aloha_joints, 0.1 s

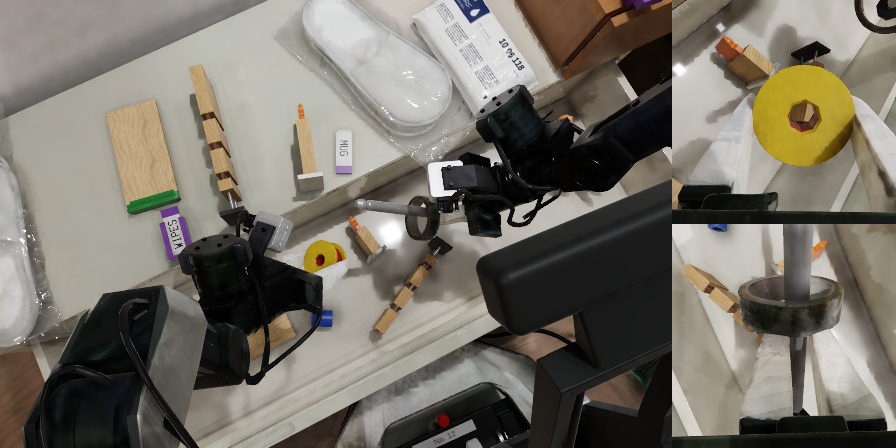R joints 28 112 -58 -16 14 -48, 335 -75 38, 12 56 -82, 94 -32 -8, 14. L joints -17 113 -43 -45 -35 10, 337 101 30, 16 -77 -62, -60 -58 56, 56. Camera 251 119 762, 17 -7 -98, -40 -92 0
[-0.302, 1.974, -0.758, -0.782, -0.611, 0.177, 0.56, 0.493, 1.961, -1.004, -0.280, 0.251, -0.841, 0.14]

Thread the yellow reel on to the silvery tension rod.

[-0.275, 1.883, -0.764, -0.720, -0.702, 0.098, 0.15, 0.497, 1.949, -1.003, -0.298, 0.252, -0.846, 0.00]
